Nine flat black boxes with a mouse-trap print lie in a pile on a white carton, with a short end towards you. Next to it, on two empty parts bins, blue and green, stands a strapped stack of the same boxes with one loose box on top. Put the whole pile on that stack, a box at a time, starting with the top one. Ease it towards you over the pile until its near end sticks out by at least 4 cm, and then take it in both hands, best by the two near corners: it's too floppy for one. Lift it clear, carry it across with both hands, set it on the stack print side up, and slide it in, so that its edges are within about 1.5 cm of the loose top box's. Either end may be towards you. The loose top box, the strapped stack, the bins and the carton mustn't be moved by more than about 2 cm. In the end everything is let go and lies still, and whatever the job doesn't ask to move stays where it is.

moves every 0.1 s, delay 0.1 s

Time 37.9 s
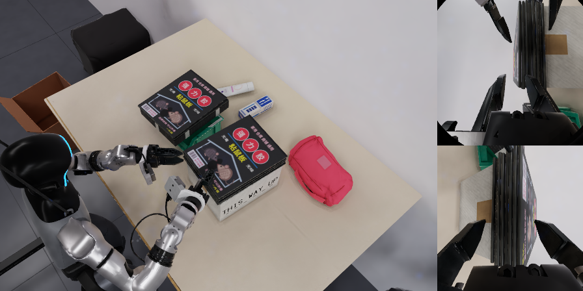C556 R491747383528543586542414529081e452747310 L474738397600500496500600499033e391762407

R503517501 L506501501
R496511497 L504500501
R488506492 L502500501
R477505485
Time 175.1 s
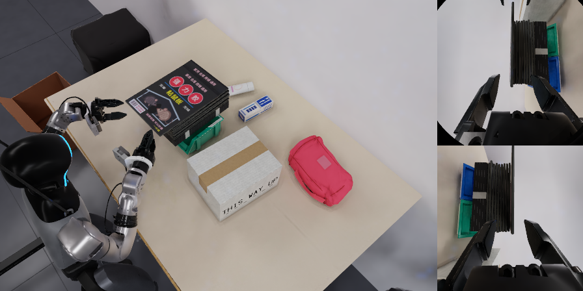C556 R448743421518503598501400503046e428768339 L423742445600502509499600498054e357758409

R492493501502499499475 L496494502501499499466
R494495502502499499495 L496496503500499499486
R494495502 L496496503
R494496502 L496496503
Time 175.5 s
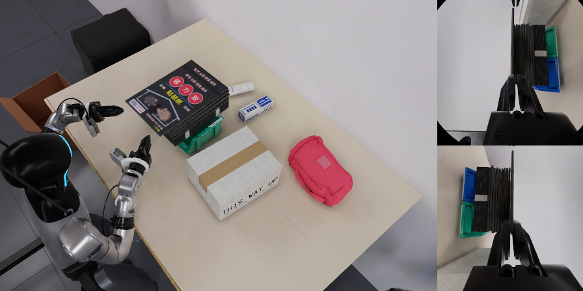C556 R445743420518503598501400503003e427768338 L422742444600501508499600498004e356758408

R494496502 L496497503
R494496502 L496497503
R501496508 L503497510500495500500
R508496514 L510497516500491500500
R514497519 L515498521500487500500
R514499518 L515501520500488501500
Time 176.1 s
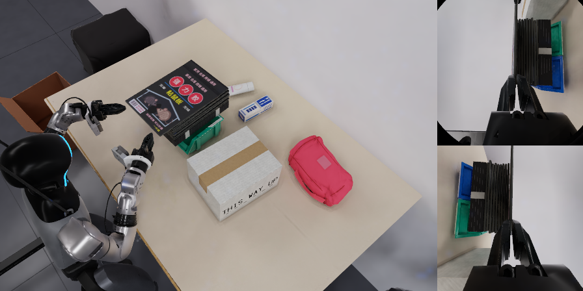C556 R448742422519502598499400502003e429767340 L425741446599499513501600498004e359759408

R512499516 L513501519500489502500
R509499514 L510501516500491502500
R504499510 L505501511500493501500
R502498508 L504500510500495501500
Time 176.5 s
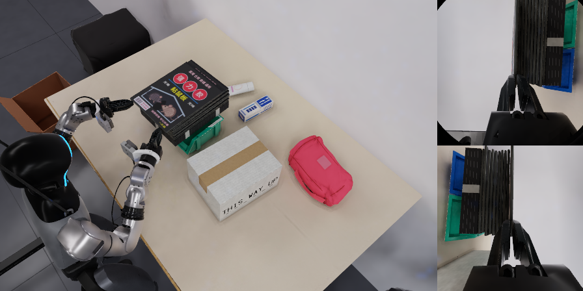C556 R454742427519502598500400502003e433765344 L430741451597500524500600498004e364761409

R501497508 L504499509500495501500
R501496509 L505499509500495500500
R501497508 L504500509500495501500
R502496508 L504499509501496501500
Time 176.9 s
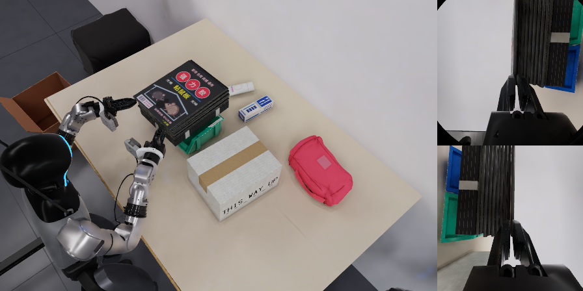C556 R456743429519502598500400502003e434764345 L432742453596500529500600498004e366762409

R502496508 L504498509501495500500
R499496506 L502499507500496500500
R497497504 L500500505
R495496503 L499499503
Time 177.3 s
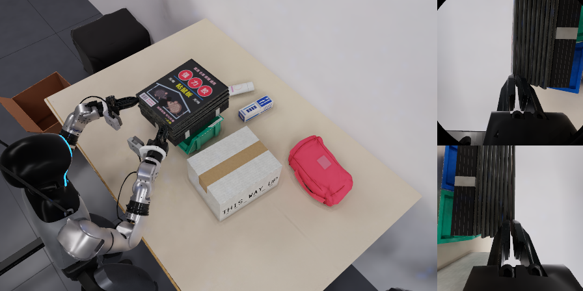C556 R458743430519503598501400503003e435763346 L434742455595500533500600498004e368762409

R495495503 L499499503
R495495503 L498498503
R495495503 L498498503
R495495503 L498498503
R495495503 L498498503
R495495503 L498498503
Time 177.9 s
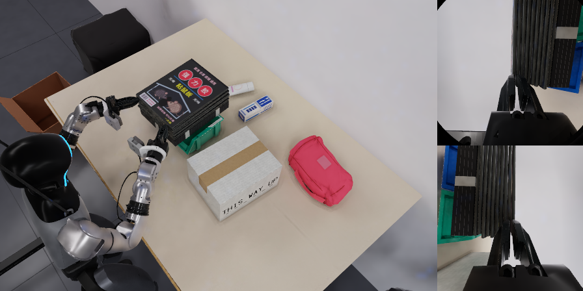C556 R458743430519503598500400503003e435763346 L434742455594501533500600499004e368762409

R495496503 L498498503
R496498502 L498498503
R497499501 L498499502
R497499501
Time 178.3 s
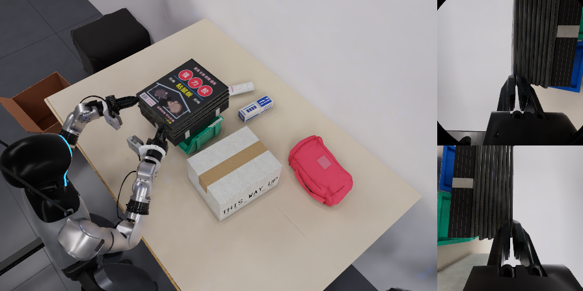C556 R457742431519502598500400502003e435763347 L434741455594501533500600499004e368762409

R498499501
R498499501
R498499501
R498499501
R498499501
R498499501
hold
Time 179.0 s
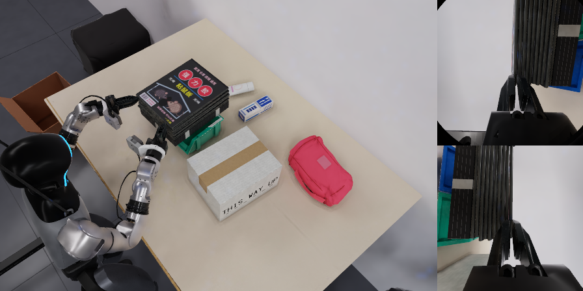C556 R457742431518501598500400501003e435763347 L433741455594500533500600499004e368762409

hold
R492497493500500500540 L493498494500500500540
R487496488500500500540 L487496488500500500540
R484493485500500500540 L485493484501501500540
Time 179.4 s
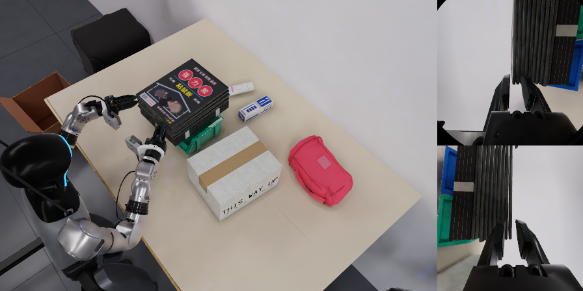C556 R455742430517502598500400502026e435763346 L432741455594501534499600498027e367762408

R490495490500500500540 L491493489501501499540
R491496491500500500533 L493494491501500499532
R492498491500501500517 L493496492500500499516
R492498491 L492497491
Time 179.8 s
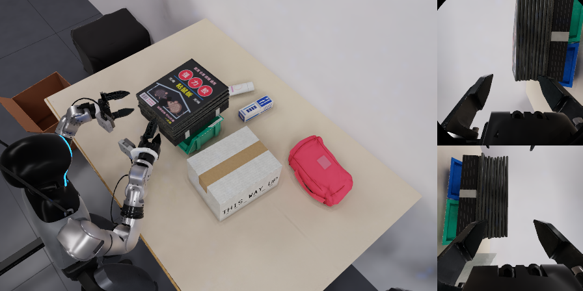C556 R451740427517501599501400501079e432765344 L428740451594501533500600499079e364763406

R493498492 L493496493
R494499493 L494497493
R494499493 L494498493
R494499494 L494498493
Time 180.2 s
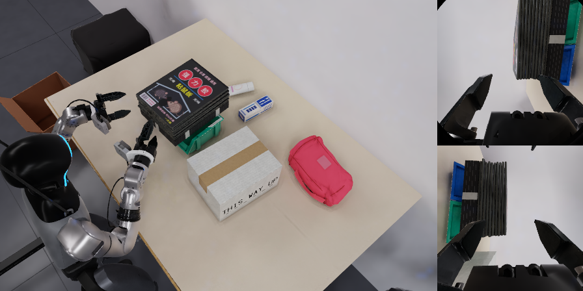C556 R449739424517501598500400501081e431766343 L426738449594500533500600499081e362763404

R495499495 L495498495
R497500496 L497499497
R499501498 L499500499
R500502499 L499501499
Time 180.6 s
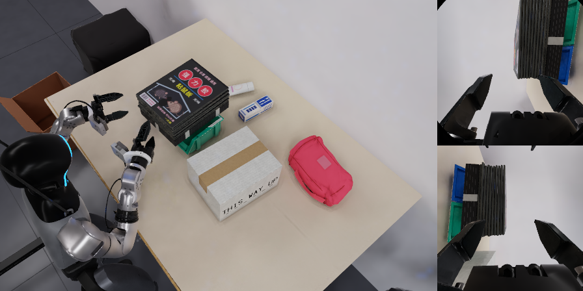C556 R447738423517501599500400501081e430766342 L425738447594500533500600499081e361764403

R500503499
R500503499
R500503499
R500503499
R500503499
hold
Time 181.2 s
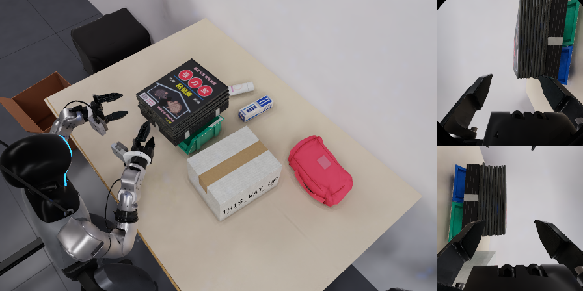C556 R447738423517501598500400501081e430767342 L424738447594500533500600499081e361764403

hold
hold
hold
hold
hold
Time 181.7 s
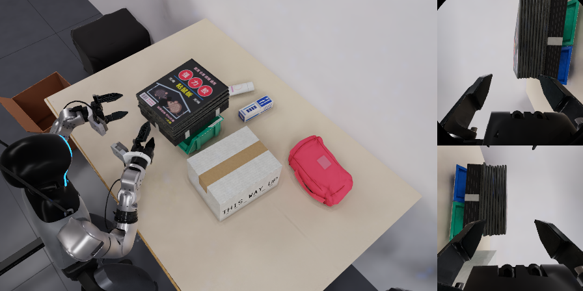C556 R447739423518501598500400501081e429767342 L424738447594500533500600499081e361764403

hold
hold
hold
hold
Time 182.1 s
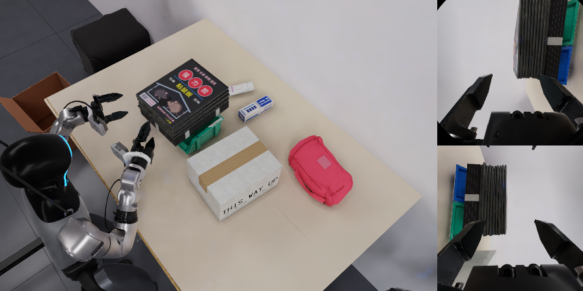C556 R447739423518501598500400501081e429767342 L424738447594500533500600499081e361764403

hold
hold
hold
hold
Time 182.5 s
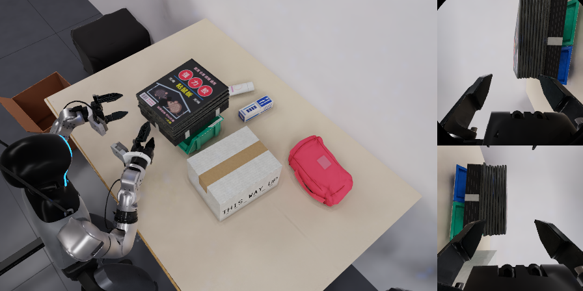C556 R447739423518501598500400501081e429767342 L424738447594500533500600499081e361764403

hold
hold
hold
hold
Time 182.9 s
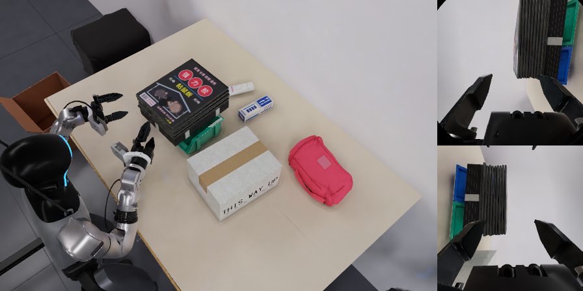C556 R447739423518501598500400501081e429767342 L424738447594500533500600499081e361764403

done
